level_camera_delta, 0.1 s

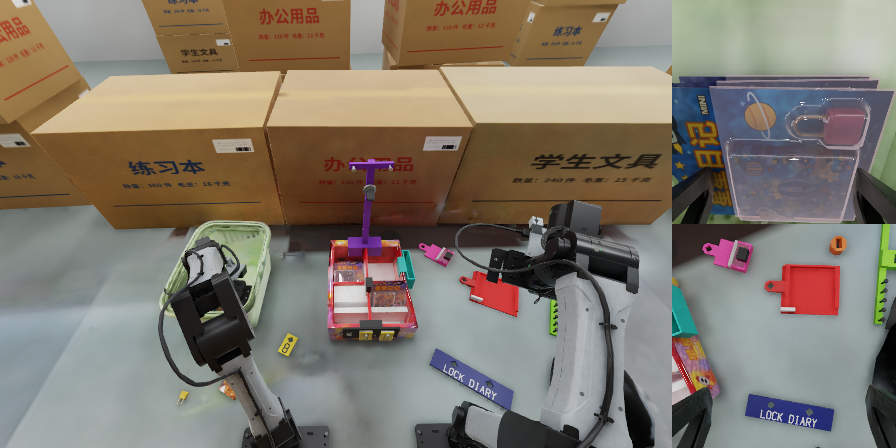R 374 527 325, 16 89 43, 93 1 -37, 97. L -325 776 398, -2 100 -1, 100 2 -6, 85. Camera 822, -2 73 68, 100 2 0

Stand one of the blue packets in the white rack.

R500500500500500500501 L505500500501501498499
